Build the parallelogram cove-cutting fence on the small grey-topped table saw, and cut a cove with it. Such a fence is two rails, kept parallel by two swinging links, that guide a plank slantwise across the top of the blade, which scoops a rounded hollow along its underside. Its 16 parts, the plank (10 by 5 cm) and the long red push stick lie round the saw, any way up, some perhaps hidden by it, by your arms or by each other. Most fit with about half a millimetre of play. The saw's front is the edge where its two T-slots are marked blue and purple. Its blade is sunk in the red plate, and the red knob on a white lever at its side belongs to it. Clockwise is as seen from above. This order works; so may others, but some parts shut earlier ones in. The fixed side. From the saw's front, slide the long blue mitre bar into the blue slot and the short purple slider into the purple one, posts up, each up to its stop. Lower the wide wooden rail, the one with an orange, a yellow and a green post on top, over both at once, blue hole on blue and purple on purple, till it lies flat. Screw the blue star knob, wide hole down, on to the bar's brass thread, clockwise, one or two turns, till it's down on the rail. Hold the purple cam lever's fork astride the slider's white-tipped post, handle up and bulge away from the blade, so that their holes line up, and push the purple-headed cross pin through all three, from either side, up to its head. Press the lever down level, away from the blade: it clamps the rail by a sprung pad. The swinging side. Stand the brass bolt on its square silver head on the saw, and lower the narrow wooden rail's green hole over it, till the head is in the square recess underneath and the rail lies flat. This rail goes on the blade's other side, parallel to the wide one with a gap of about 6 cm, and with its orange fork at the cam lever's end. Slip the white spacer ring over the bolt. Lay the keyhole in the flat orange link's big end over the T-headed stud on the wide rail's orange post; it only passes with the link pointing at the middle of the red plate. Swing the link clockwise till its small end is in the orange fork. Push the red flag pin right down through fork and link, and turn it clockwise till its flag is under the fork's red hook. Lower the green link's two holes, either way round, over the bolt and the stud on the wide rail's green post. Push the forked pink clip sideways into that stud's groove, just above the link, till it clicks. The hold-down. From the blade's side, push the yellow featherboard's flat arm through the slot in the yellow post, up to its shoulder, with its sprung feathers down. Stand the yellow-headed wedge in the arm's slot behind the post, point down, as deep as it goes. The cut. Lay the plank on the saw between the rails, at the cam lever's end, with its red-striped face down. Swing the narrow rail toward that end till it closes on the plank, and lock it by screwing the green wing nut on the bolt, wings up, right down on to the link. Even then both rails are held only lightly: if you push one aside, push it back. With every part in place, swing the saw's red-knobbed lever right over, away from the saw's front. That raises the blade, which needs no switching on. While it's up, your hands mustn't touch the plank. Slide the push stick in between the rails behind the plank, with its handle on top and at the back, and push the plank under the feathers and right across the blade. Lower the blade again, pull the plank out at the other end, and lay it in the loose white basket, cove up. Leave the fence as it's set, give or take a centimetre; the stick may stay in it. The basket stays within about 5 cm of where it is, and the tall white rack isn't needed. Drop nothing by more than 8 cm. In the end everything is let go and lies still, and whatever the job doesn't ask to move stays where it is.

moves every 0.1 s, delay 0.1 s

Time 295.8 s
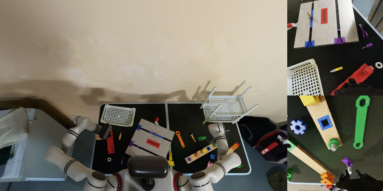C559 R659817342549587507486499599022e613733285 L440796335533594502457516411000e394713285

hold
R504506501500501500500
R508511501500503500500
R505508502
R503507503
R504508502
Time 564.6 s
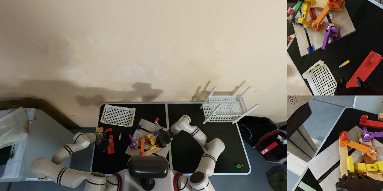C559 R524799319457587476454501589012e597733302 L440797336530590533438544435034e386703269

R500500500500500500490
hold
hold
hold
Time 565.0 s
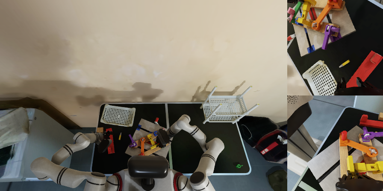C559 R524799320457587476454502589012e597733302 L440797336530590533438544435034e386703269

hold
R498500503
R497500505
R497500507
R495500509
R500500500500500500490
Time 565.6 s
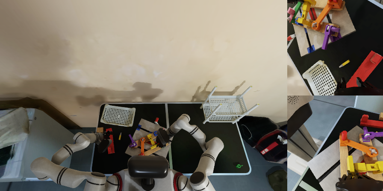C559 R524799320458587475453503588012e596733303 L440797336530590533438544435034e386703269

hold
hold
hold
hold
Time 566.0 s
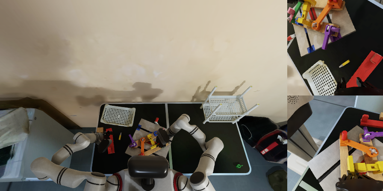C559 R524799320458587475453503588012e596733303 L440797336530590533438544435034e386703269

R501500498
R502500496
R502500495
R503500495500501501490
R504501494
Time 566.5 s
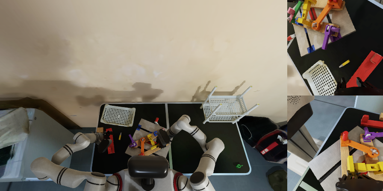C559 R525799319457587475454502589012e597733302 L440797336530590533438544435034e386703269

R504501495
R502500497
hold
hold
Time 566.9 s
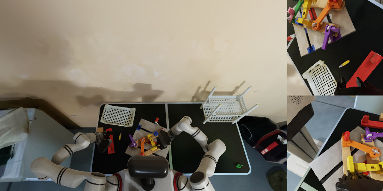C559 R525799317456586476454502589012e599734300 L440797336530590533438544435034e386703269

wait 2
R501501502
R500502505501500501490
R499501506
R497501506
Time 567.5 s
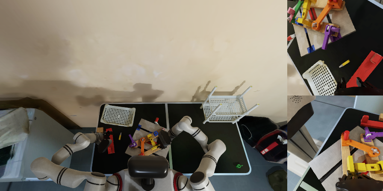C559 R526799318455586476454501589012e599734300 L440797336530590533438544435034e386703269

R496500506
R496500507
R496500507
R496501508
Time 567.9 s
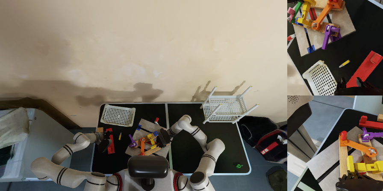C559 R525799320455586476454501589012e597734301 L440797336530590533438544435034e386703269

R497501509
R500500500500500500490
hold
hold
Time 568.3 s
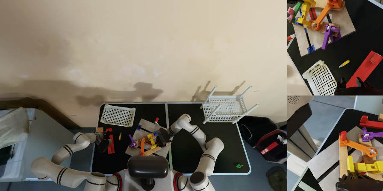C559 R524799320456586475454502589012e596733302 L440797336530590533438544435034e386703269

hold
hold
R499500503
R498500505
R497500506
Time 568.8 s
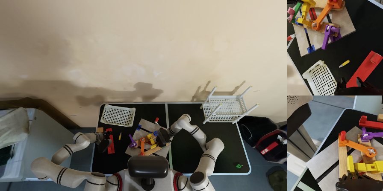C559 R524799321455586475454502589012e596733302 L440797336530590533438544435034e386703269

R497501506
R497501505
R497501505
R497501505
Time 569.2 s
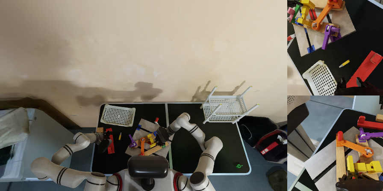C559 R523799323455586475454501589012e595733304 L440797336530590533438544435034e386703269

R497501505
R497501505
R497501506
R497501506
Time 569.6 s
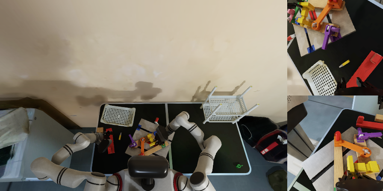C559 R522799325455586475454502589012e593732305 L440797336530590533438544435034e386703269

R497501506
R497501505
R497501505501501499490
R498501504
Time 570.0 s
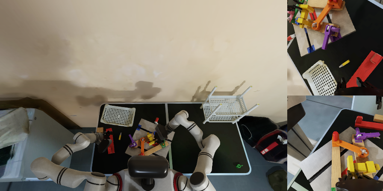C559 R521799327455586475454502589012e591731307 L440797336530590533438544435034e386703269

R499501503
R499501503
R498501503
R498501503
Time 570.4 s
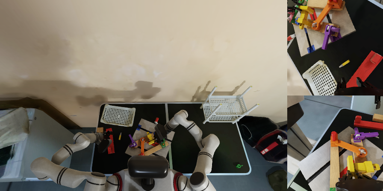C559 R521799328456586476454502589012e591731307 L440797336530590533438544435034e386703269

R499501503
R499501503
R499501503
R499501503
R499501503
R499501503
R499501503
R499501503501500500514
R499501503501500500510
R499501502500500500508
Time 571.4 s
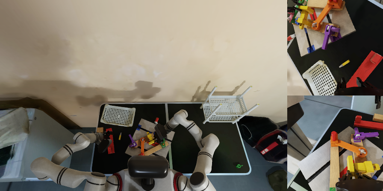C559 R520799328456586476454501589016e590731307 L440797336530590533438544435034e386703269

hold
hold
hold
R504492502
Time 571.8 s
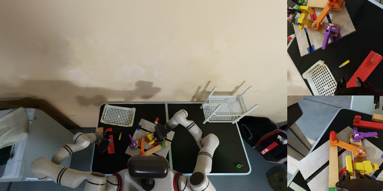C559 R520799329456586476454501589021e590731308 L440797336530590533438544435034e386703269

R508484504
R510481505
R511482505
R507489503
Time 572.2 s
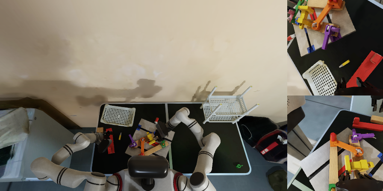C559 R523793330456586476454502589021e591728309 L440797336530590533438544435034e386703269

R504496501
hold
hold
R503490500501504498500 L501500500498493498500
R505480500501508497500 L501501499496486497500
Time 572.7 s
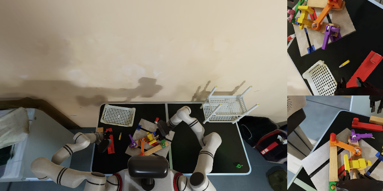C559 R524791331456587476456502590021e592726309 L440797336529590533439544434034e386703269

R516479503502512496500 L502502499495484496500
R527484504502516495500 L502502499495484496500
R535493505502516496500 L503503499495483496500
R538498505502514496500 L504503499495483496500
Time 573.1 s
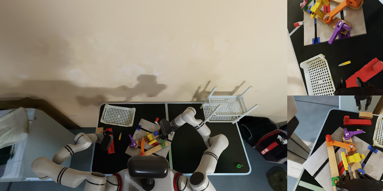C559 R530783332457589487473501596021e600723305 L440797336527590533461542418034e387704270

R538503506501514497500 L505504499495483496500
R537504507502513498500 L505505500495483497500
R538506506501512498500 L506505499496484497500
R537507505501511498500 L506506499496484496500e503518502
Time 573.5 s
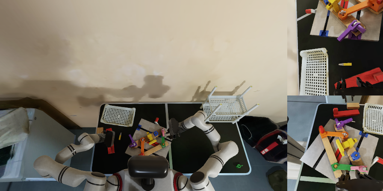C559 R545784335458591496491500600021e609723297 L442799336523591533487537408034e387708272

R536508505501511498500 L506507499496483496495e503520502
R536509505502511498500 L506507499496482496495
R536509505502511499500 L507507499496483496495
R537510505501511499500 L507507500496483496500
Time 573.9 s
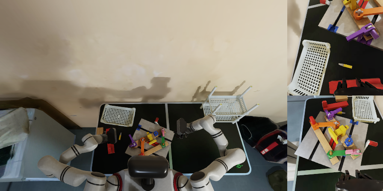C559 R558787337460592504506498600021e616723289 L444802336520592533514531406030e389714273

R537511505501512499500 L507507500497482496500
R536511505502512499500 L508507500497482496500
R536511505502512499500 L508508500497483495500
R536511505502513500500e504508479 L507508500497483495500
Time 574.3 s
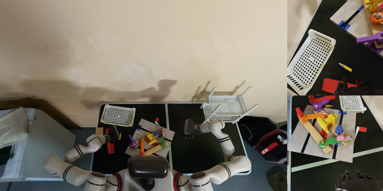C559 R572791340462592513522495598021e620724280 L446805336517593534541525412028e391721275

R535512505502515500500e503510477 L506509500497482496495
R533514503502517501500 L506510500497482496495
R519508502501510501500 L505506500499490498500
R512505500501510501500 L503506500498489498500e508517499
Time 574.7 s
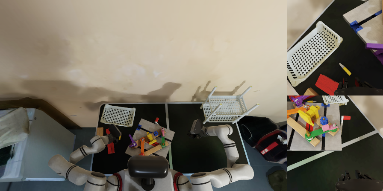C559 R585795342465591523540493591021e622727272 L448808336514593534562518424024e395729276

R509503502503514502500 L504508499497484496500
R508504500502510501500 L506510500497482495500
R503503499 L504510500498482496500
L504509500498481496500
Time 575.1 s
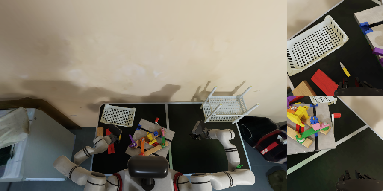C559 R589797343467590529552491585021e622728266 L450811336511593534579512440024e399735275

L504509500498481496500
L504510501498482496500
L503510501498482496500
L502509501498481496500
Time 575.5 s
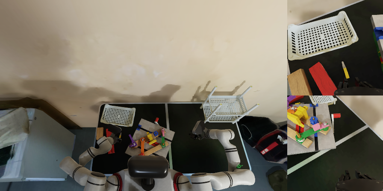C559 R589797343467590530553491585021e622729266 L451815336508594534593506463024e404742275

L501509501499481496500
L501506500499489497500e511513494
L500505500499496499500
L500506501
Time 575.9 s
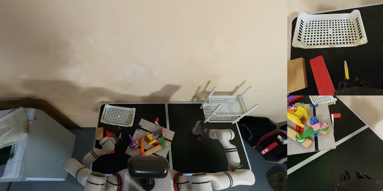C559 R589797343467590530553491585021e622729266 L452818337505594534598501482024e408747274

L500507501500498500500
L501507501
L501507501500498499500
L501505500
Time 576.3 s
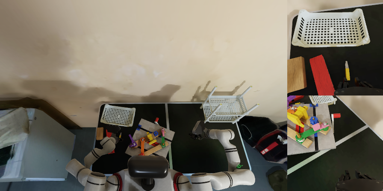C559 R589797343467590530553491585021e622729266 L452820338505594534599501485024e410749273

L500502499
hold
hold
L500507503
L501513505
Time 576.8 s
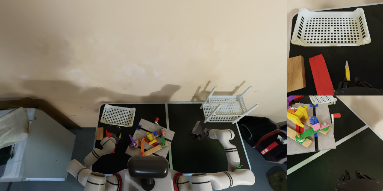C559 R589797343467590530553491585021e622729266 L452821338505594534599500486024e410749273

L501511503
L502509502
L501509503
L501509503
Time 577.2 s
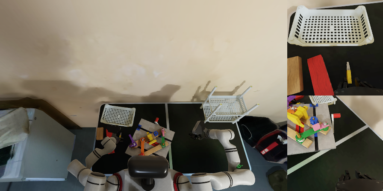C559 R589797343467590530553491585021e622729266 L452825339505594534599500486024e411750273

L501506502
L501505502
L501506502
L501507502
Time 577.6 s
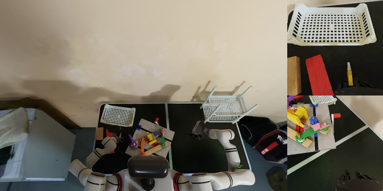C559 R589797343467590530553491585021e622729266 L452828340505594534599500486024e412751273

L501507503
L501504502
L501502501500501500477
L501501500500501500477
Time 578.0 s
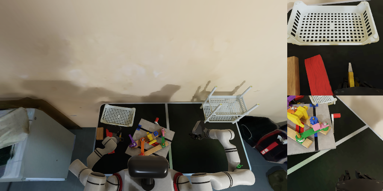C559 R589797343467590530553491585021e622729266 L452830341505594534599500486019e413751273

L501500500500500500487
L500500500500500500491
L500500500500500500491
L500500500500500500491
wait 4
L500489500
L500478500
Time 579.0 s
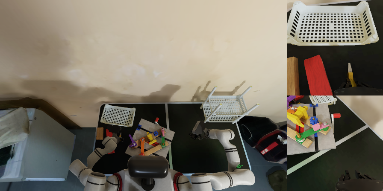C559 R589797343467590530553491585021e622729266 L452830341505594534599500486010e412751273

L501474502501495495491
L502476501501490491491
L502478499500487488491
L505477499499486487491
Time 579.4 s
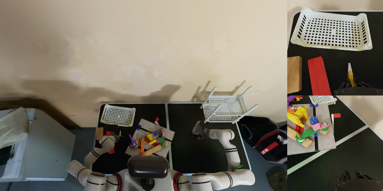C559 R589797343467590530553491585021e622729266 L453820341510593536599491495010e410750272

L507477499499486487491
L510476499499486486491
L512477499499486486491
L514476499498487486491e507508493
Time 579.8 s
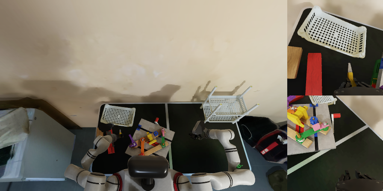C559 R589797343467590530553491585021e622729266 L456810341520590538595472516010e410750268

L517476498497487486491
L518476498497486485491
L520476499497488485491
L520476499496488486491
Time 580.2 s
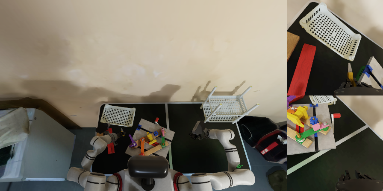C559 R589797343467590530553491585021e622729266 L463800341531586541582454535010e413753267

L522476499496488486491
L523476499496488485491
L523477499495488485491
L524478499495489485491
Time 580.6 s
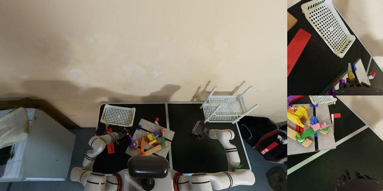C559 R589797343467590530553491585021e622729266 L471791341541581542562441552010e417755269

L525479499495490485491
L525480499494489485491
L525481499494490485491
L525483499493490485491
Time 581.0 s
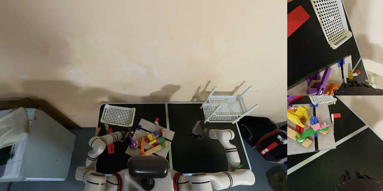C559 R589797343467590530553491585021e622729266 L481783341551574544539435565010e422758270

L524485499492490486491
L525485499493491486491
L524487499493491485491e505503497
L523489499492491485491e501502495
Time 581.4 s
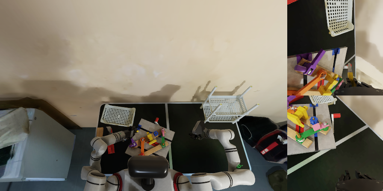C559 R589797343467590530553491585021e622729266 L491777341559567544515437576010e428760271

L521492499491492485491
L521493500491492485491
L520495499490491485491
L519496499489491485491e500503488
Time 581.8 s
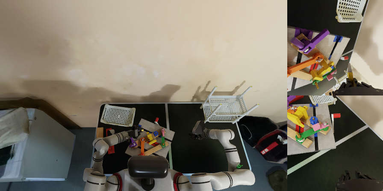C559 R589797343467590530553491585021e622729266 L499774341567559544492446584011e431762268

L517500499489492484491e494501486
L514503500490494485491
L512506500488493485491
L514505499488493485491
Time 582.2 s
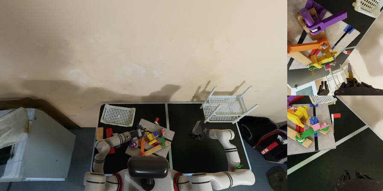C559 R589797343467590530553491585021e622729266 L506774341575550544472463589011e433763262

L511508499488494485491e497500485
L510510499487495484491e490499486
L504515500488495486491
L502514500489496488491
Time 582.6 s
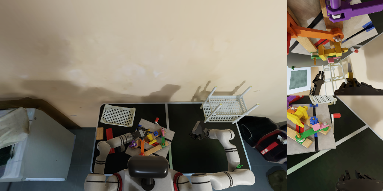C559 R589797343467590530553491585021e622729266 L510777341581540543459486590011e434764257

L502510500491497491491e491498494
L501507501496498495491e484496498
L499508500
L499509500499499499491
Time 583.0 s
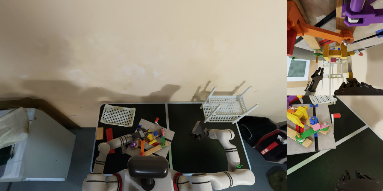C559 R589797343467590530553491585021e622729266 L511781341584535542456499590011e432763254

L500507500
L500507500e483495502
L500506500e479493504
L498505501
